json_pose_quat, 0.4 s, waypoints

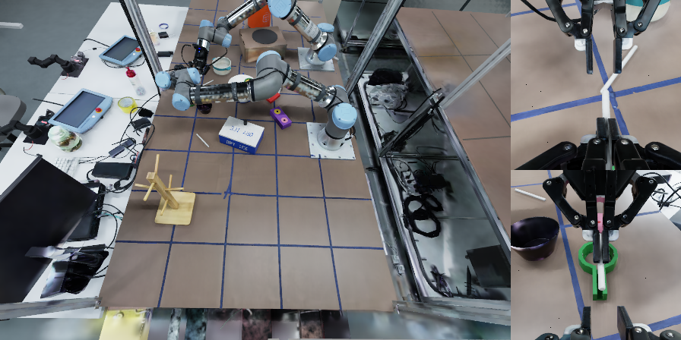R 804 -11 74, 19 76 -62, 97 -24 0, 27. L 824 69 78, -17 -68 -71, -97 25 0, 6. Camera 467 1124 1014, -4 -47 -88, -100 -2 5
{"right": {"position": [0.804, -0.011, 0.074], "rotation": [0.268, -0.710, -0.554, -0.342], "gripper": 0.027}, "left": {"position": [0.824, 0.069, 0.078], "rotation": [0.302, 0.566, -0.730, 0.235], "gripper": 0.006}}

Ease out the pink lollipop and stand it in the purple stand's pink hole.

{"right": {"gripper": 0.026}, "left": {"position": [0.784, 0.156, 0.117], "rotation": [0.339, 0.728, -0.575, 0.157], "gripper": 0.000}}
